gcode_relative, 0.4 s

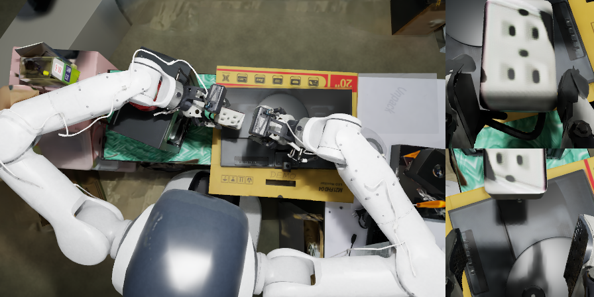R 369 -81 366, 5 76 -65, 100 -6 0, 74. L 372 20 351, -3 -81 -59, -100 4 0, 55. Camera 236 -35 1182, 5 3 -100, 25 -97 -2

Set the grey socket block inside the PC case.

T1 G91 G1 X0.4 Y8.5 Z0.6 A0.0 B0.1 C1.1 S75.6
T2 G91 G1 X-0.1 Y0.2 Z0.1 A0.0 B0.0 C0.0 S13.2
